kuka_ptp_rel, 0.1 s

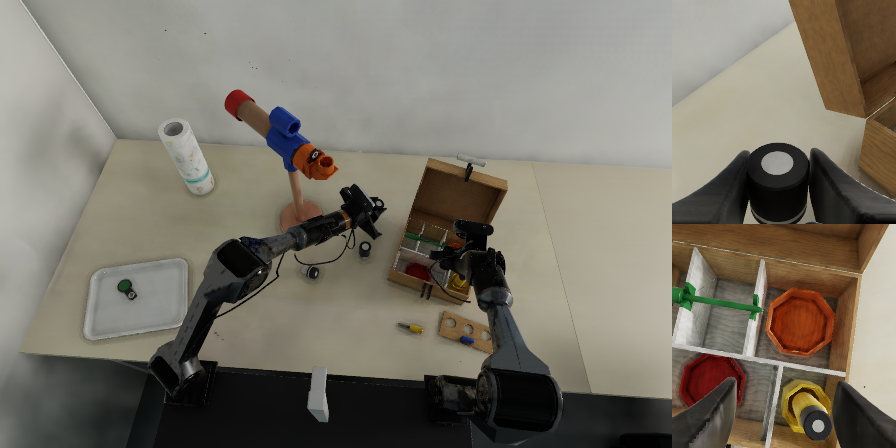R joints -1 76 -44 -5 36 11, 301 -327 150, 45 -9 -89, -18 -98 1, 55. L joints -39 135 -90 29 -19 -15, 474 -126 103, 61 -69 -40, -78 -61 -15, 33. Camera -97 -41 1021, 48 2 -88, 6 -100 1

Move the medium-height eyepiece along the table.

R: PTP_REL {A1 1.78, A2 0.01, A3 0.20, A4 -1.05, A5 -2.84, A6 1.28}
R: GRIP(56.3)
L: PTP_REL {A1 2.00, A2 1.97, A3 -0.72, A4 3.82, A5 -4.39, A6 -3.08}
L: GRIP(0.0)
